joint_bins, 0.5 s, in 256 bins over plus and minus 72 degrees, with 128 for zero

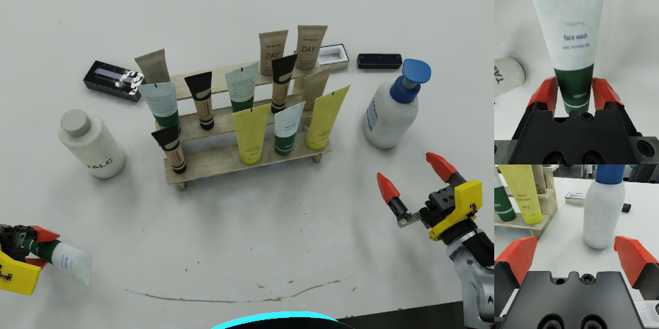R joints 11 -32 -24 -15 36 18 29, 293 -261 89, 95 27 -18, 27 -96 -1, 87. L joints -29 84 -22 39 -9 -63 -76, 241 305 62, 24 -37 -90, -81 44 -39, 37. Camera 83 20 639, 41 -5 -91, -12 -99 0

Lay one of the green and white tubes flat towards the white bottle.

128 128 128 128 128 128 128 255 104 121 108 130 164 125 113 76
